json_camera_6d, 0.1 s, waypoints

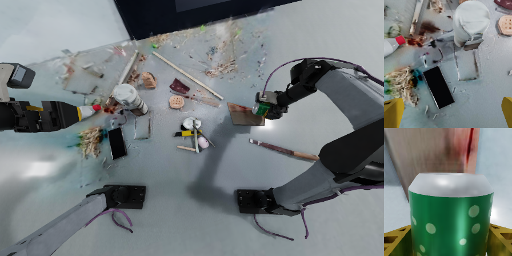R 370 -91 539, -13 27 95, 25 -92 30, 61. L -356 -42 286, 4 -22 98, 100 4 -3, 93. Camera 571, -2 -28 -96
{"right": {"position": [0.370, -0.091, 0.539], "rotation": [-0.960, -0.274, -0.055, 0.247, -0.922, 0.298], "gripper": 0.061}, "left": {"position": [-0.356, -0.042, 0.286], "rotation": [0.033, -0.976, -0.217, 0.999, 0.041, -0.031], "gripper": 0.093}}

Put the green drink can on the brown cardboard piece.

{"right": {"position": [0.368, -0.089, 0.558], "rotation": [-0.962, -0.262, -0.079, 0.230, -0.930, 0.286], "gripper": 0.057}, "left": {"position": [-0.356, -0.042, 0.286], "rotation": [0.033, -0.976, -0.217, 0.999, 0.041, -0.031], "gripper": 0.093}}
